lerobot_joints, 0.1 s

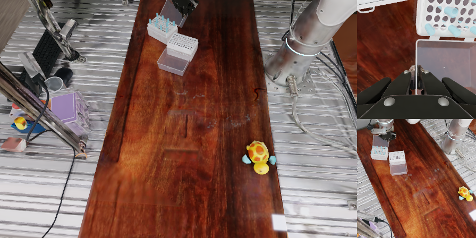R joints -5 -16 -7 137 -29 61 -47, 437 -240 79, -4 -26 -96, 88 -47 9, 2. Camera 399 597 691, 4 -45 -89, -100 -7 0
{"j1.pos": -4.9, "j2.pos": -16.3, "j3.pos": -7.3, "j4.pos": 136.8, "j5.pos": -29.1, "j6.pos": 60.9, "j7.pos": -46.9, "grip.pos": 2}

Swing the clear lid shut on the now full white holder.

{"j1.pos": 0.3, "j2.pos": -17.3, "j3.pos": -8.4, "j4.pos": 134.7, "j5.pos": -34.8, "j6.pos": 54.3, "j7.pos": -40.1, "grip.pos": 0}
